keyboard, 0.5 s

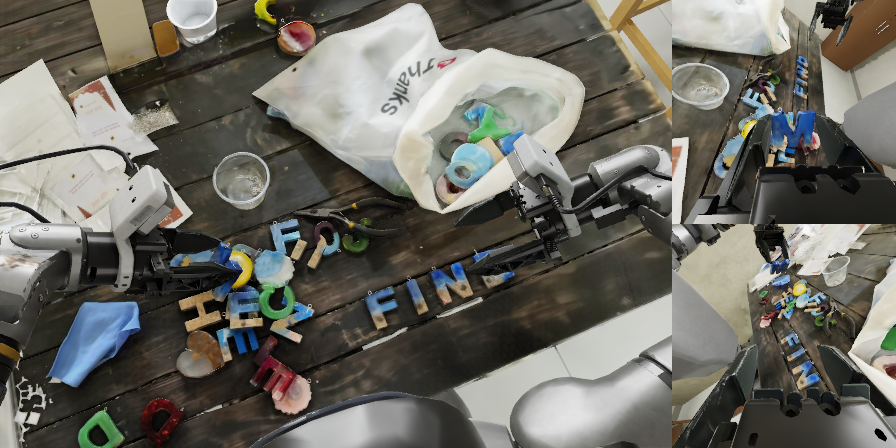R 143 584 172, -87 42 -27, -4 49 87, 66. L -121 574 153, 83 54 14, 44 -47 -76, 46. Camera 701, 0 95 32, 100 0 0

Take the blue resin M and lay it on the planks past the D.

R> a27 r12 s11 k12 e10 j13 x1 L> d41 r12 s2 k4 q9 l15 x46
